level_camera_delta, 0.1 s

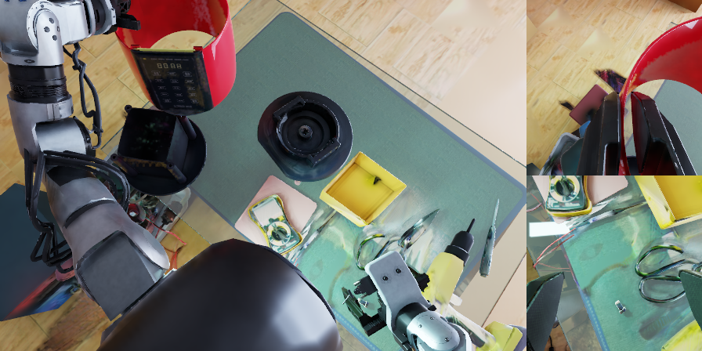R 172 597 -5, -24 85 47, 89 0 45, 81. L -227 476 427, 12 66 74, 98 1 -17, 8. Camera 765, 0 96 27, 100 0 0

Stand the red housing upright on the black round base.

R500500500500500500501 L497480485506509497492
